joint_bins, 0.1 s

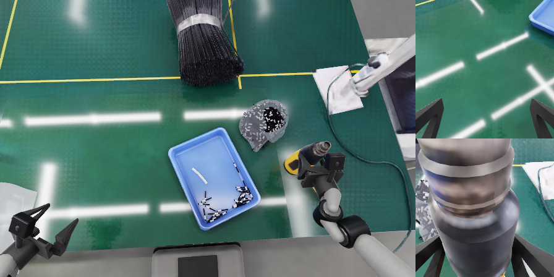R joints -28 72 -58 -96 71 -18 13, 495 -376 155, 91 0 -42, 0 -100 -1, 60. L joints 45 47 54 -137 35 37 -46, 378 349 173, 71 -40 -58, -50 -87 -2, 88. Camera 340 -22 852, 32 -6 -95, -8 -100 3

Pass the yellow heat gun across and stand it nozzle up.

122 134 126 119 131 133 130 55 125 128 127 124 131 127 127 254
